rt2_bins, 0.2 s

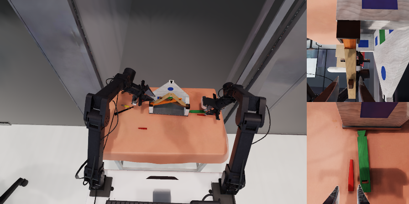R 414 -268 43, 3 50 -87, 100 -5 0, 21. L 430 53 156, -4 -84 -54, 100 -4 0, 25. Camera -172 36 991, 57 2 -82, 3 -100 0

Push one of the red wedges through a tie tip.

0 128 127 124 128 128 128 191 128 128 128 128 128 128 179
